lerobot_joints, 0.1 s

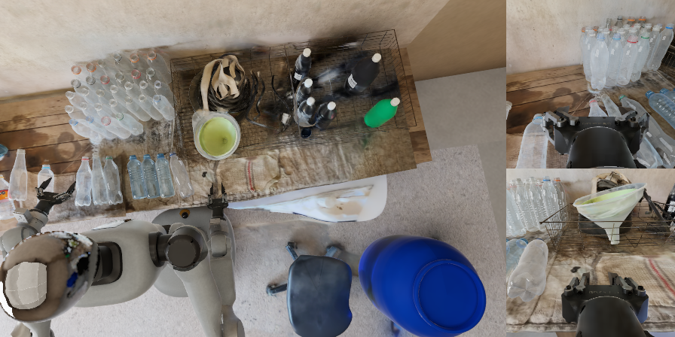R joints -139 77 37 124 13 12 3, 221 -284 38, 90 -3 -43, -3 -100 0, 38. L joints 128 -71 -75 -136 -29 30 31, 308 342 147, 80 -22 -56, -27 -96 -1, 102. Camera 68 -435 1415, 15 -1 -99, -12 -99 0
{"right_j1.pos": -139.3, "right_j2.pos": 76.9, "right_j3.pos": 36.7, "right_j4.pos": 124.5, "right_j5.pos": 13.2, "right_j6.pos": 12.1, "right_j7.pos": 2.6, "right_grip.pos": 37, "left_j1.pos": 128.2, "left_j2.pos": -71.1, "left_j3.pos": -74.9, "left_j4.pos": -136.2, "left_j5.pos": -28.8, "left_j6.pos": 29.6, "left_j7.pos": 30.9, "left_grip.pos": 100}

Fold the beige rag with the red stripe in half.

{"right_j1.pos": -138.3, "right_j2.pos": 77.0, "right_j3.pos": 36.1, "right_j4.pos": 124.1, "right_j5.pos": 12.9, "right_j6.pos": 11.7, "right_j7.pos": 3.2, "right_grip.pos": 36, "left_j1.pos": 128.2, "left_j2.pos": -71.1, "left_j3.pos": -74.9, "left_j4.pos": -136.2, "left_j5.pos": -28.8, "left_j6.pos": 29.6, "left_j7.pos": 30.9, "left_grip.pos": 100}
